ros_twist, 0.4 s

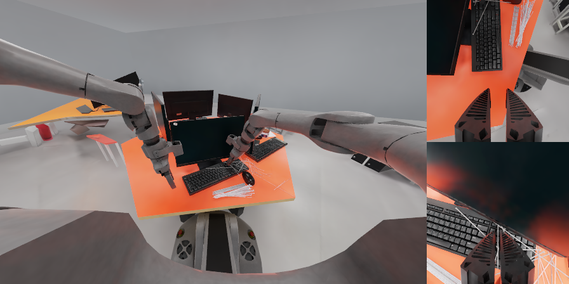R 399 -81 44, 26 27 -93, 71 -70 0, 10. L 158 223 124, 6 -13 -99, -89 -46 0, 44. Base. Camera -241 25 587, 86 0 -50, 1 -100 1

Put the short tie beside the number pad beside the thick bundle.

right_twist: {linear: {x: 0.000, y: 0.000, z: 0.000}, angular: {x: 0.00, y: 0.00, z: 0.00}}
right_gripper: {position: 0.000}
left_twist: {linear: {x: 0.000, y: 0.000, z: 0.000}, angular: {x: 0.00, y: 0.00, z: 0.00}}
left_gripper: {position: 0.045}
cmd_vel: {linear: {x: 0.000, y: 0.000}, angular: {z: 0.000}}
